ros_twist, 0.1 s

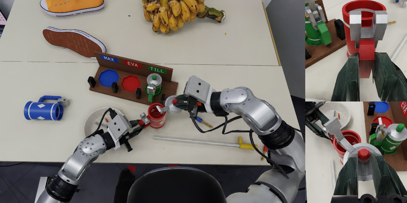R 295 -53 163, 28 76 -59, 94 -34 0, 15. L 257 55 84, 48 -81 -33, -86 -51 2, 14. Camera 79 30 678, 39 -2 -92, -5 -100 0

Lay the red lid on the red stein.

right_twist: {linear: {x: -0.014, y: 0.035, z: -0.019}, angular: {x: 0.03, y: 0.03, z: 0.07}}
right_gripper: {position: 0.000}
left_twist: {linear: {x: -0.006, y: -0.005, z: -0.005}, angular: {x: 0.00, y: 0.00, z: 0.00}}
left_gripper: {position: 0.000}
